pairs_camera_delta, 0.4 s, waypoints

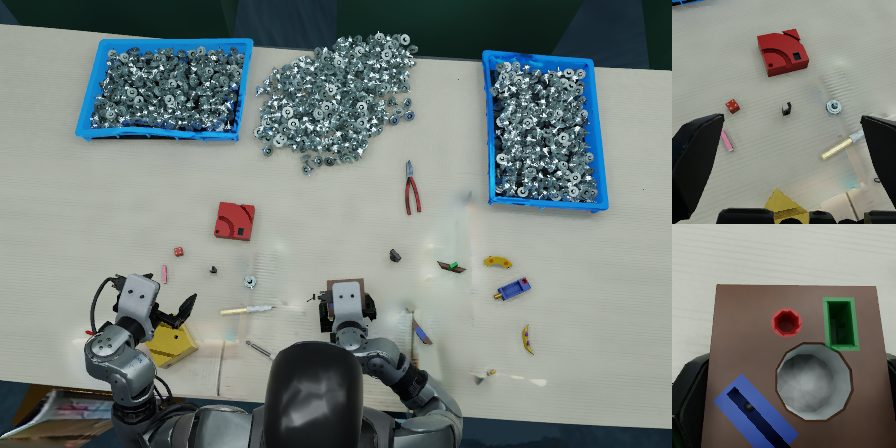R 20 147 1132, -4 -45 89, 100 -6 2, 72. L -285 112 994, 35 -50 79, 91 39 -15, 82. Camera 1158, 1 -31 -95

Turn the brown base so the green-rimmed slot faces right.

R: position x=-2 y=+5 z=+12 rotation rx=+0.1 ry=-0.4 rz=+0.2 grip=-41
